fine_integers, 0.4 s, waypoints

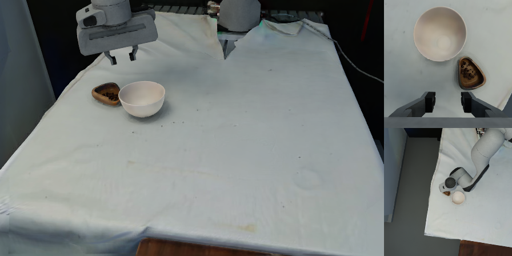R 488 -292 106, -5 5 -100, 46 -89 -6, 38. Camera 1298 24 516, -78 -13 -61, -15 99 -1
48834,-29210,10621,-29950,-7318,516,3802

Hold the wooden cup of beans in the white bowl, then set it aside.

50538,-31022,8371,-29418,-7801,463,3821
